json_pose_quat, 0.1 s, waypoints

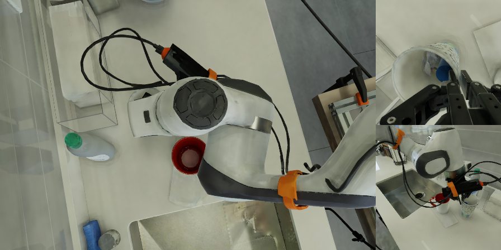R 565 -327 121, 17 -21 -96, -63 72 -27, 7. Camera 554 -162 889, -5 -17 -99, -96 28 0
{"arm": {"position": [0.565, -0.327, 0.121], "rotation": [0.042, -0.348, 0.928, -0.130], "gripper": 0.007}}

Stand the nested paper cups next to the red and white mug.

{"arm": {"position": [0.566, -0.322, 0.117], "rotation": [0.050, -0.349, 0.927, -0.132]}}
